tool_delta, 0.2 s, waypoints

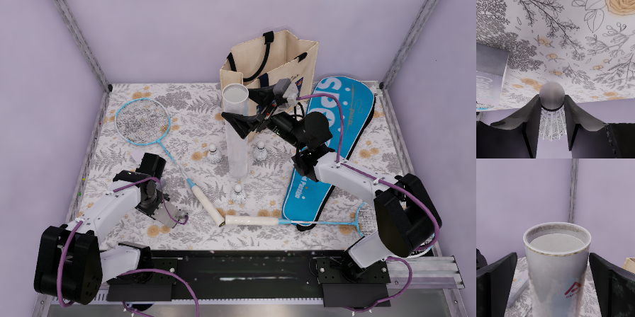R -14 587 514, -82 -37 44, 48 0 88, 83. L -321 894 390, -19 96 19, -51 7 -86, 24. Camera 961, -1 86 51, 100 2 0

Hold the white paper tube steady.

R494502503498500500501 L505489466503512491476
